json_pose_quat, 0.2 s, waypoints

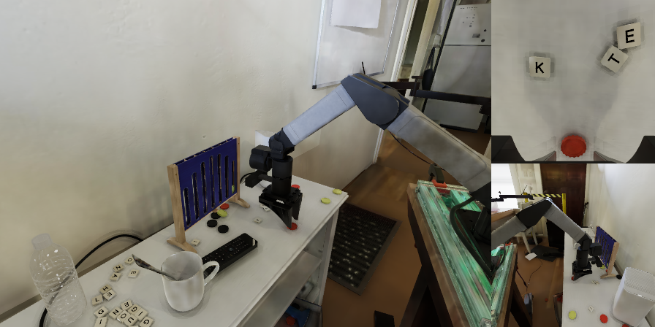R 414 -87 25, -1 -1 -100, -24 -97 1, 44. Camera 318 567 504, 32 -85 -41, -94 -35 0
{"arm": {"position": [0.414, -0.087, 0.025], "rotation": [0.003, 0.993, -0.119, -0.004], "gripper": 0.044}}

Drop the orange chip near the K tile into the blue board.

{"arm": {"position": [0.415, -0.086, 0.016], "rotation": [0.000, 0.993, -0.118, -0.001]}}
